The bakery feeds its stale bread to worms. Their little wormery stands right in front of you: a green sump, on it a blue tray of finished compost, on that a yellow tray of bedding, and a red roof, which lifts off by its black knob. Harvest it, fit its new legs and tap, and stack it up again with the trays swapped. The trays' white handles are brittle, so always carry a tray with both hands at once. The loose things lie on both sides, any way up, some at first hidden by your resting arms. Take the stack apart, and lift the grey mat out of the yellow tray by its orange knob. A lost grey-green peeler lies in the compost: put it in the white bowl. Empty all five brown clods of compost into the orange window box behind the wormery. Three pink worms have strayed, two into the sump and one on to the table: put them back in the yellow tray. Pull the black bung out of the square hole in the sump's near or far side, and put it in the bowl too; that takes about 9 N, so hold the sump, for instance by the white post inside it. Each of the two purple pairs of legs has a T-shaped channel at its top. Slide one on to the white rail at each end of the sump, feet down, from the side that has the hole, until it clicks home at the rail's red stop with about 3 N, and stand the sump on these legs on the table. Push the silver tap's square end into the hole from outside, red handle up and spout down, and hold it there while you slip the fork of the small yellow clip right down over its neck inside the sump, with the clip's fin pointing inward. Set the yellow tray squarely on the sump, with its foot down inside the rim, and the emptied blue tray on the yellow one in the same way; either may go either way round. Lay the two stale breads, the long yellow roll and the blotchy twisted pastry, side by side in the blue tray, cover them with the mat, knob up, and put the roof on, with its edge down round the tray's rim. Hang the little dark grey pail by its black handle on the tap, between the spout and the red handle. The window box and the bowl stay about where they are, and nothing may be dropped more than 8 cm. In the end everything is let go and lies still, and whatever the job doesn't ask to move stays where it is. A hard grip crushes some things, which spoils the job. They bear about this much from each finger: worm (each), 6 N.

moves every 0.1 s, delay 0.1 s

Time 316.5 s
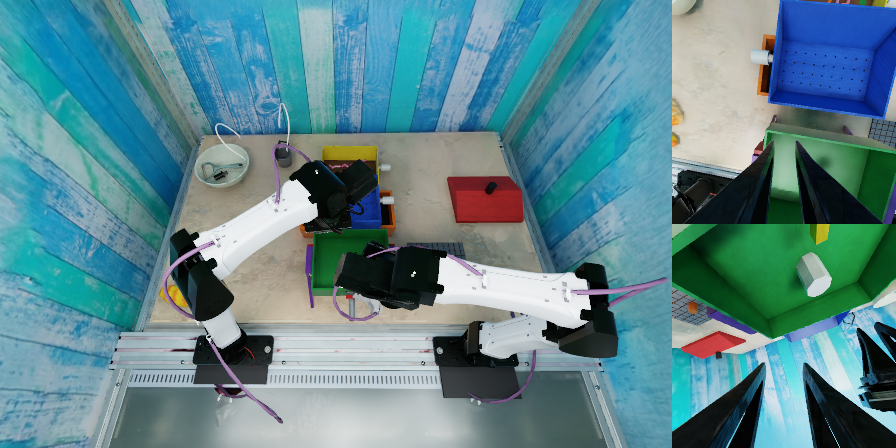C561 R529660326499570572410468530035 L495665347488592537598506517022

R487509527490498517500 L489490540512497501500
R491510534490500519500 L486489547513496502500
R488508526492499517500 L489490540511497501500
R484505526492497519500 L491490541512497501500
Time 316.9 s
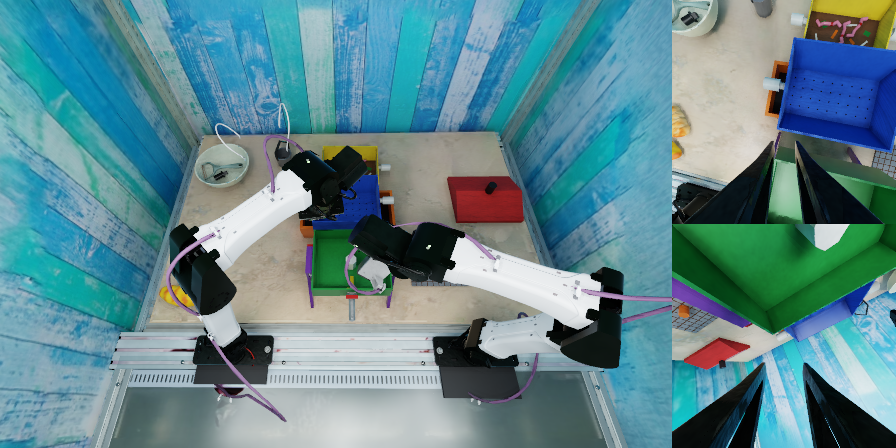C561 R533661337498573568416462539035 L490664356485590542597507521022

R483504530492497520500 L490489542512497501500
R487504538492499522500 L487488548513496502500
R484503530494498519500 L489489541512496501500
R480503531495497520500 L489489541512496501500
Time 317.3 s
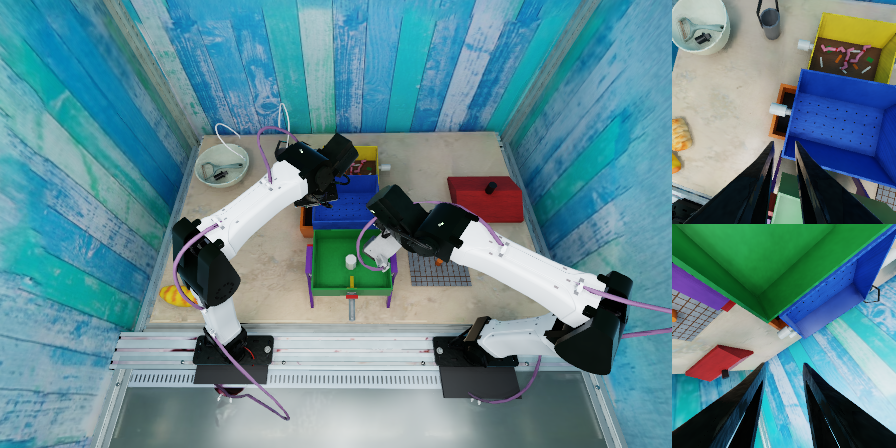C561 R538661346494576564424455547035 L485664367481586547596507526022

R479503535495497521500 L489489542513496501500
R482503544494499522500 L486489549514495502500
R480500538496498520500 L489489541512496502500
R477497539497496521509 L489489542513496502540
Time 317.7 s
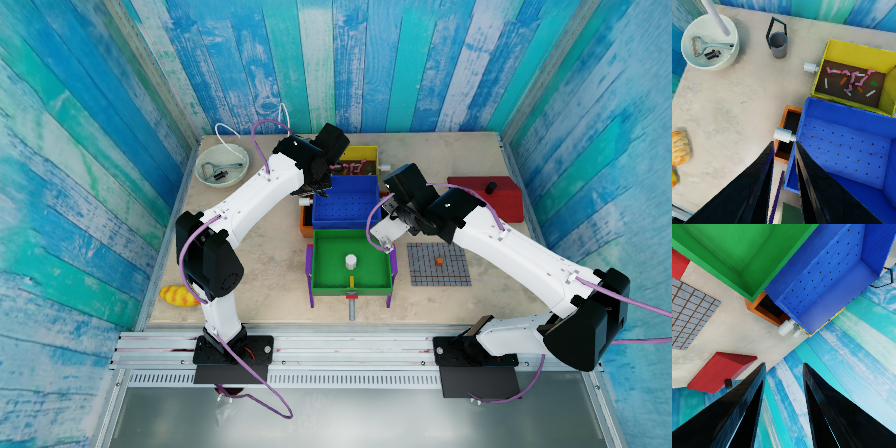C561 R542663356492579561432451555035 L481665377477583551595507530022

R479497541498497523509 L488489544514496501540
R483499550497499524505 L485490550515495502537
R482499541498498521500 L487490542513496501518
R479502540499497521500 L488492542513496501509
